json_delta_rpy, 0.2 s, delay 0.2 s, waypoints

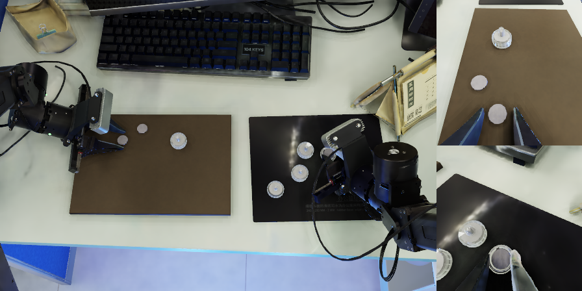R 357 -187 16, 67 41 -62, 52 -86 0, 24. L 384 218 23, 0 -80 -60, -100 -1 2, 32. Camera 23 -9 861, 38 4 -92, 3 -100 -3

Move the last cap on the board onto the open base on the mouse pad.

{"right": {"position": {"x": 0.0, "y": -0.9, "z": -0.7}, "rotation": {"roll": -0.2, "pitch": 0.1, "yaw": -0.6}, "grip": 0.46}, "left": {"position": {"x": -0.7, "y": 0.9, "z": -1.8}, "rotation": {"roll": 0.8, "pitch": 0.2, "yaw": -0.2}}}
